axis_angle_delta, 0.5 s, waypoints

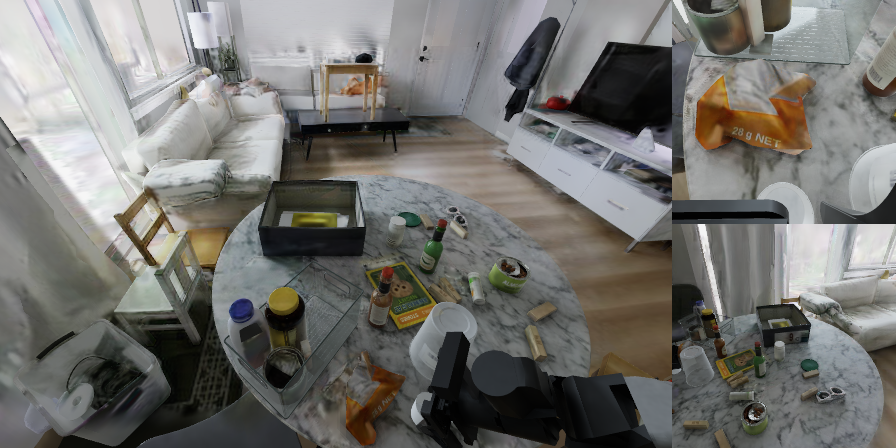R 369 182 37, 69 22 -69, 31 -95 1, 65. Camera 358 433 589, 58 -53 -62, -65 -76 3

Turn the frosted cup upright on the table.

position: -1.1 -0.3 3.7; rotation: 0.23 -0.29 0.93 0.8; gripper: 6.5
